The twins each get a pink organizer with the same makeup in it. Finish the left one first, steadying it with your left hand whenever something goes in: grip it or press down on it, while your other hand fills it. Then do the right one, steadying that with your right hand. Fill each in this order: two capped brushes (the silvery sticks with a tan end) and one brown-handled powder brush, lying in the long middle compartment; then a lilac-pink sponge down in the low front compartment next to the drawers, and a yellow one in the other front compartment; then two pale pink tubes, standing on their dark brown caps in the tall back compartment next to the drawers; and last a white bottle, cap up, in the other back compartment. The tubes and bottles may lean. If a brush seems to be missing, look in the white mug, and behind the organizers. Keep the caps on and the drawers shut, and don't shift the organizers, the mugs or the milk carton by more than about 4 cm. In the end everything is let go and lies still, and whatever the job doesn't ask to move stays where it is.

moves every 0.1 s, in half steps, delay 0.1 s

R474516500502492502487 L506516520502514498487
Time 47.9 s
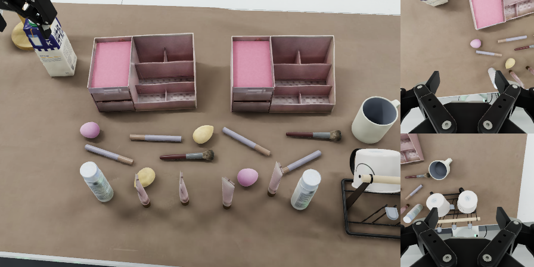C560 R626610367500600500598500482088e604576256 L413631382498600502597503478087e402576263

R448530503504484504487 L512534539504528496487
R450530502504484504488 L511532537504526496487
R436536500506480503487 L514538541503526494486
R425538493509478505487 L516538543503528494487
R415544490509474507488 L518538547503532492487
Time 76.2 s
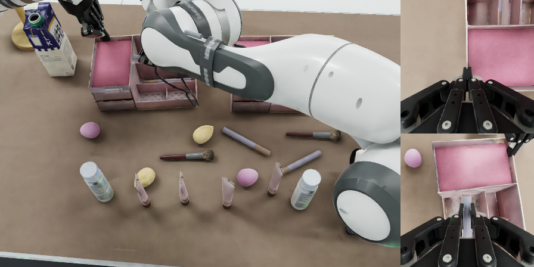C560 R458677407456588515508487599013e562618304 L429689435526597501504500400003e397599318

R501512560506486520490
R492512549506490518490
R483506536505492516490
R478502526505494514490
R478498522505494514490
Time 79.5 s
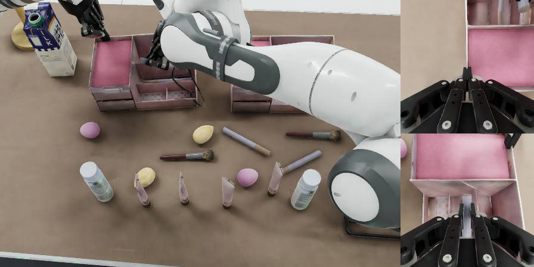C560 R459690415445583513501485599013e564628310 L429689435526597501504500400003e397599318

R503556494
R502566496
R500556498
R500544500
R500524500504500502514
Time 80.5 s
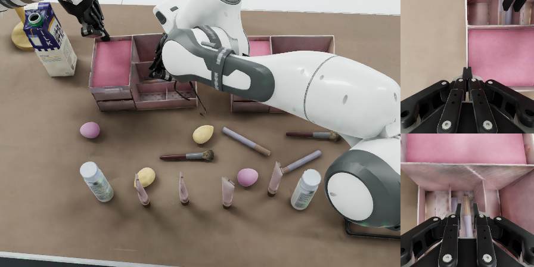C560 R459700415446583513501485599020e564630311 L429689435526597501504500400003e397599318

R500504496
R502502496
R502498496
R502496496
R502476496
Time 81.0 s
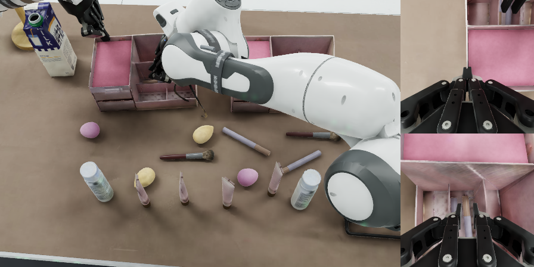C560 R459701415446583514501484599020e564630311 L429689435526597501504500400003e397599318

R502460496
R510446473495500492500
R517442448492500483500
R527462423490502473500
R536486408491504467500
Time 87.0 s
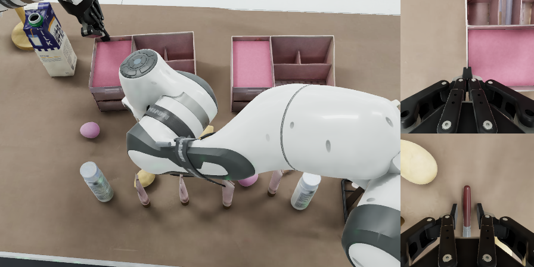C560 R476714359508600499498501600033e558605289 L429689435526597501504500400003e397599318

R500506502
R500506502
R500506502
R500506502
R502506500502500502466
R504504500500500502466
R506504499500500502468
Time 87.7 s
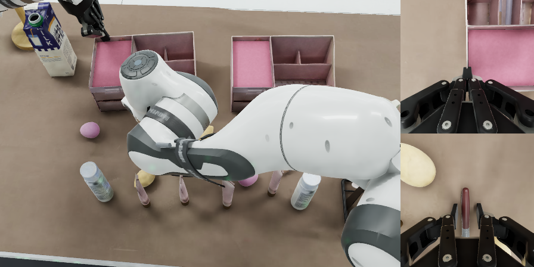C560 R475714360507600500498500600024e558605289 L429689435526597501504500400003e397599318

R508500495500500500484
R508500495500500500489
R508500495500500500489
R508500495500500500489
R508500495
R508500495
R508500495
R508500495
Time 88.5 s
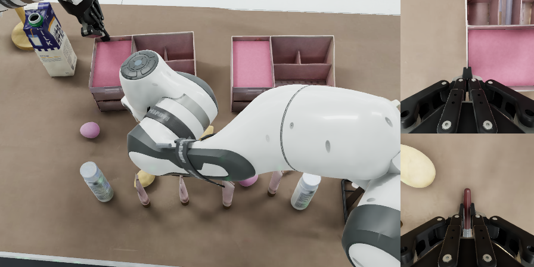C560 R475714360506600501498499600011e558604289 L429689435526597501504500400003e397599318

R508482497
R508462497500500500490
R503426510505500506490
R498392520509500509490
R490372545513500513490
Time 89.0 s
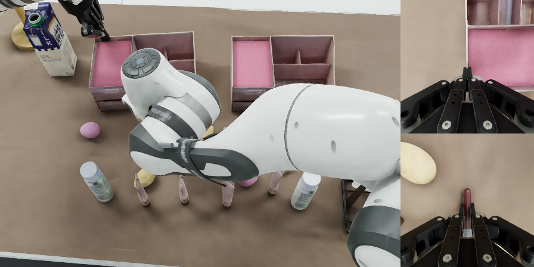C560 R475710361505600502499498600011e559603288 L429689435526597501504500400003e397599318

R484368566516500517490
R479392578513498515490
R474416589511496515490
R466438593511496513490
R461454600511496513490
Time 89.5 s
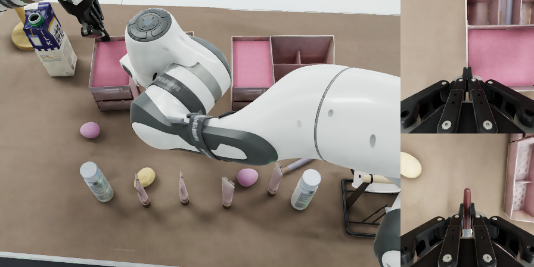C560 R474690372496599512501488599011e564598286 L429689435526597501504500400003e397599318

R455464606511494513490
R452470611511494513490
R452476615511494513490
R450478617511496513490
R452478619513496513490
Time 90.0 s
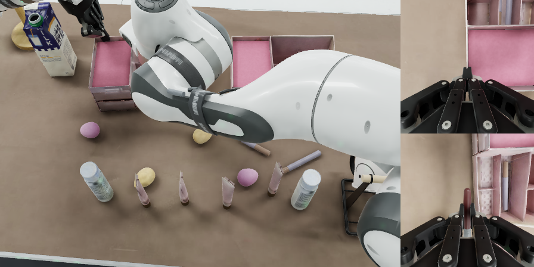C560 R470684388489597519502481598011e562603291 L429689435526597501504500400003e397599318

R450486619513496513490
R452492615513496513490
R455498606511496511490
R462500590511494509490
R468510571509494507490
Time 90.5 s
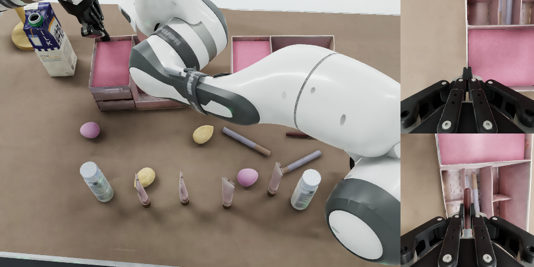C560 R465683405482595526504474596011e558615299 L429689435526597501504500400003e397599318

R475516554509496507490
R478516542507496505490
R481512536507496505490
R485508529506496503490
R485506529506494503490
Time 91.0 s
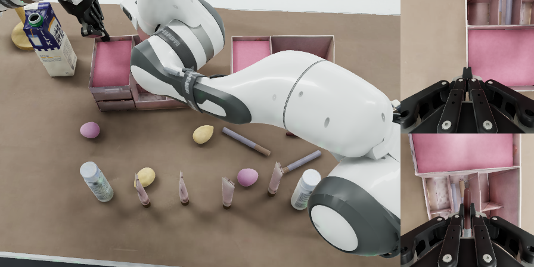C560 R463687412479593529505471596011e556624303 L429689435526597501504500400003e397599318

R486506527506494503490
R486506527506496503490
R488506527506496503490
R488502523504496502490
R490498519
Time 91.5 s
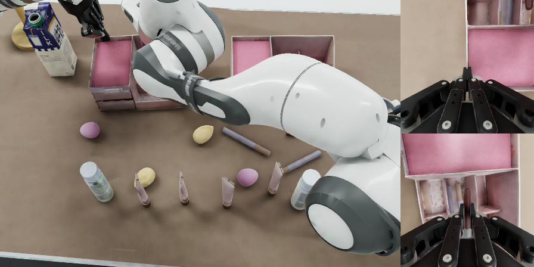C560 R462690414477592531505469595011e556626304 L429689435526597501504500400003e397599318

R489494517
R491492515
R491492513
R491492513
R491490513
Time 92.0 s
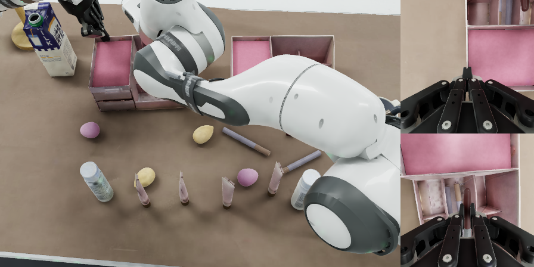C560 R462691415477592531505469595011e555627304 L429689435526597501504500400003e397599318

R491482511
R489474509
R493472507
R496476504
R498486502
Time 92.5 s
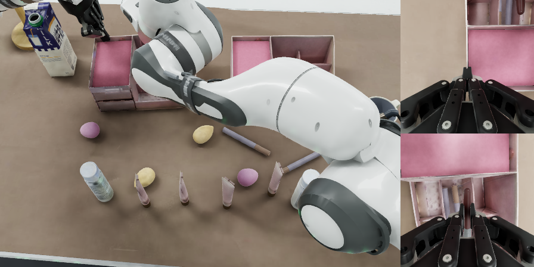C560 R461691416476592532503468595011e554630305 L429689435526597501504500400003e397599318

hold
hold
R500504498
R500504498
hold
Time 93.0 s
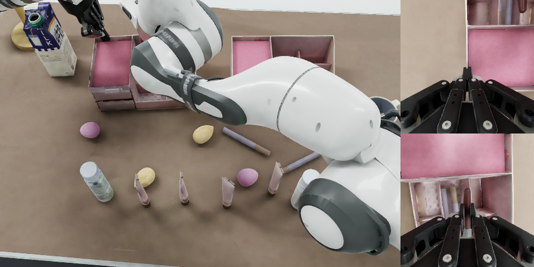C560 R461689417476592532504468595011e554630305 L429689435526597501504500400003e397599318

hold
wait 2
R500524498
R500550498
R500570498
R500582500
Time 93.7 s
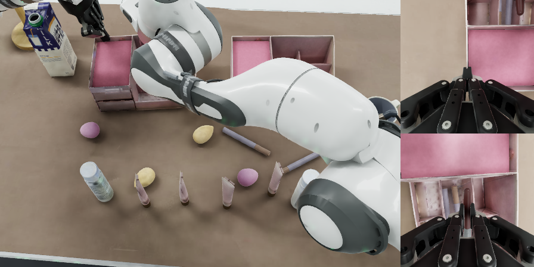C560 R460693416476592531503469595011e554631305 L429689435526597501504500400003e397599318

R504566502
R506548503
R509522505502502502514
R510506505502502502507
R510500505502502500507
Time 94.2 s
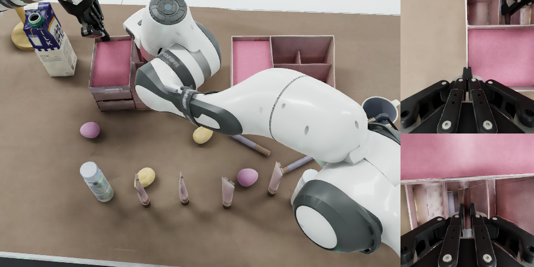C560 R459703416476592531502469595020e553634306 L429689435526597501504500400003e397599318

R510500503
R510500501
R510500501
R510500501
R510498499
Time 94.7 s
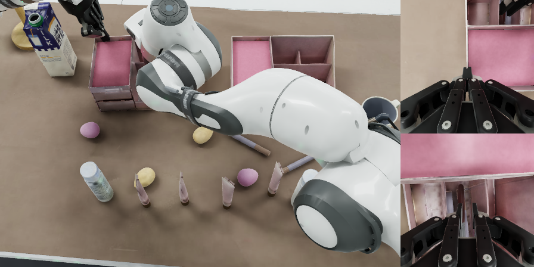C560 R460704416475592531502468595018e554634306 L429689435526597501504500400003e397599318

R508494497
R506494497
R504494498
R501482494
R499468488
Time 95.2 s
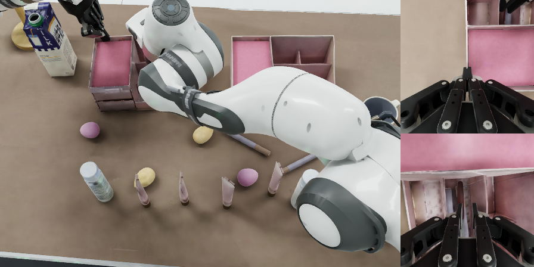C560 R461703416476592532503468595018e554632305 L429689435526597501504500400003e397599318

R499436490
R499410490
R490388483
R482376474498498500500
R456398460498498500511
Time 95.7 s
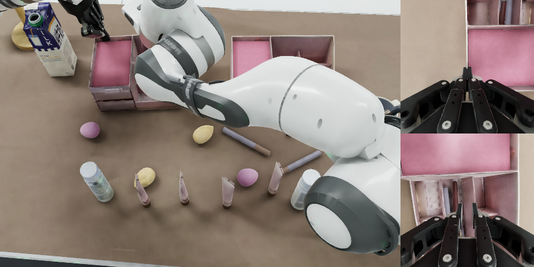C560 R461689415476591533503466594018e555626303 L429689435526597501504500400003e397599318

R437424451498496500511
R432454454498496500510
R425484450498498502511
R425502450498498502511
R427514450500498500510
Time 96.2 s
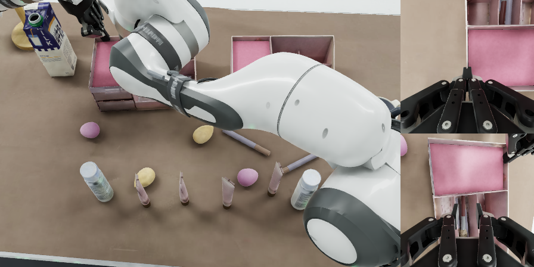C560 R452675405475591533501467594035e552622299 L429689435526597501504500400003e397599318

R425522446500498500512
R423530445500498500512
R425534448500498500511
R427540450500498500511
R425542452502498502511
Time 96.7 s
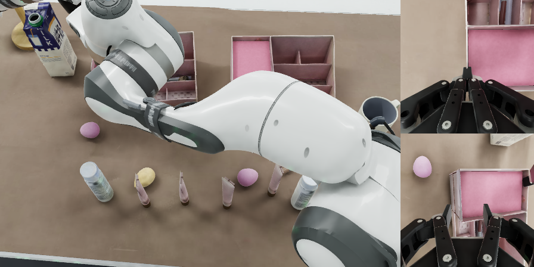C560 R439678393475592532500467595052e547623295 L429689435526597501504500400003e397599318

R426542456502498502510
R426548458
R430552462
R433550470504498504500
R444542481504498504500
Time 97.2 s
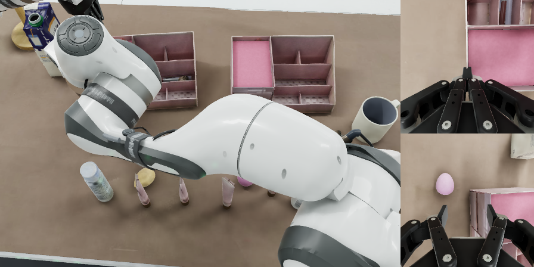C560 R429686382476592531498468595063e543626292 L429689435526597501504500400003e397599318

R455540492504498504500
R464536499
R470534505
R472532504
R472528504
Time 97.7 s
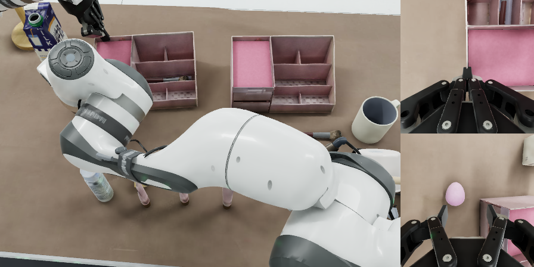C560 R425693378475592531497467594063e540629290 L429689435526597501504500400003e397599318

R472526503
R472524503
R472524503
R474522504
R476518506
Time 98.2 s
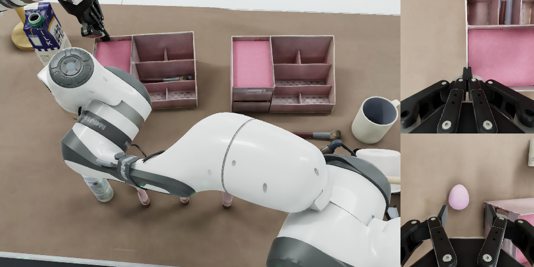C560 R424697377475592531497467594063e539631290 L429689435526597501504500400003e397599318

R476512506
R479508508
R479506508
R479506508
R479506508
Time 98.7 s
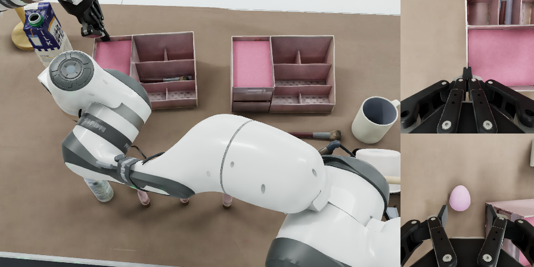C560 R423698377475592531497467594063e539632290 L429689435526597501504500400003e397599318

R479502508
R481492512503500506500
R485478513505500506500
R489466515505500506500
R493464513503500506500
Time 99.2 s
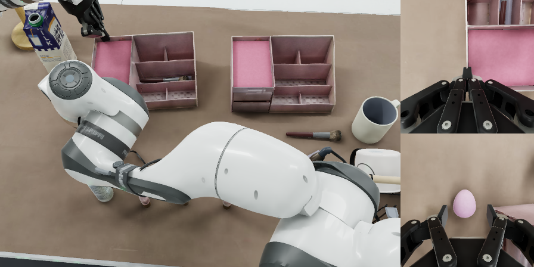C560 R421702377475592531497467594063e537636290 L429689435526597501504500400003e397599318

R497474506
R502488502
R504500498
R506502495
R506502495
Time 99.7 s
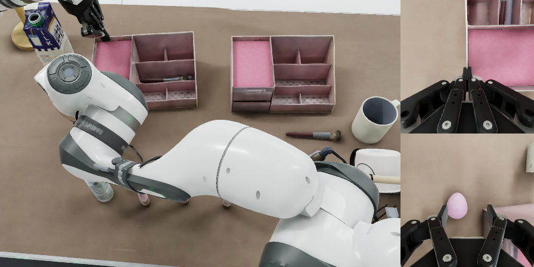C560 R420698379473590533498465594063e537637290 L429689435526597501504500400003e397599318

R506502495
R506502495
R503502494
R503502494
R501500494
R501498494
R502496496
R502496498
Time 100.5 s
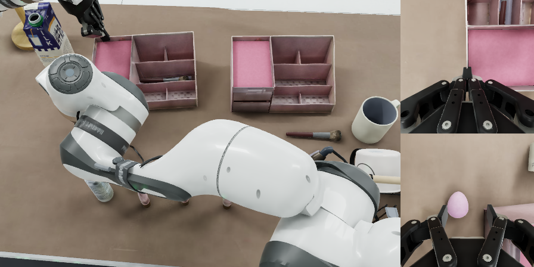C560 R421699378473591532498466594063e538636291 L429689435526597501504500400003e397599318

hold
hold
hold
hold
hold
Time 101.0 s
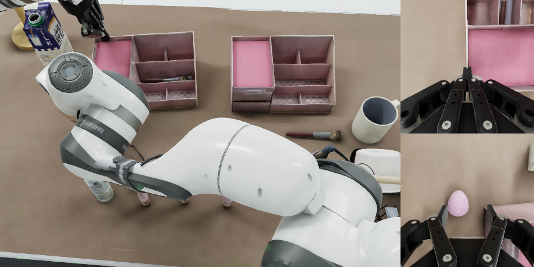C560 R421698378474591532497466594063e538635291 L429689435526597501504500400003e397599318

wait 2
R498524500
R498546500
R498564502
R496572504
R495562507
R495548509
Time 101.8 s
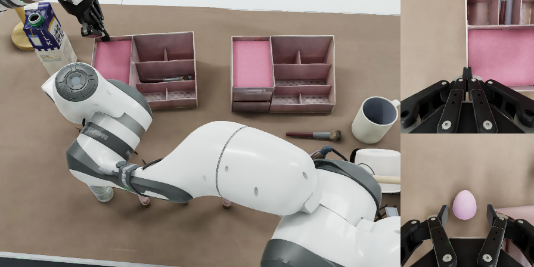C560 R421706377474591531496467594063e538636291 L429689435526597501504500400003e397599318

R495528509
R495512509
R495504509
R495502509
R495502509504504500460
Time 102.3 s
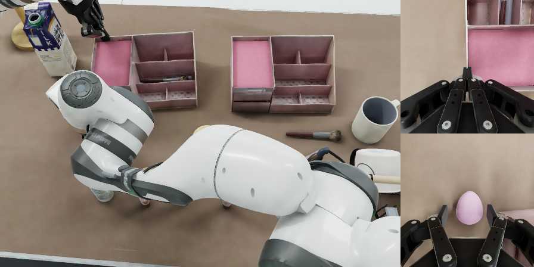C560 R421711377473591530496468595063e538638291 L429689435526597501504500400003e397599318

R495502509504504500460
R495502509504504500460
R495502509504504502460
R494502505504502502470
R494502505504502500470
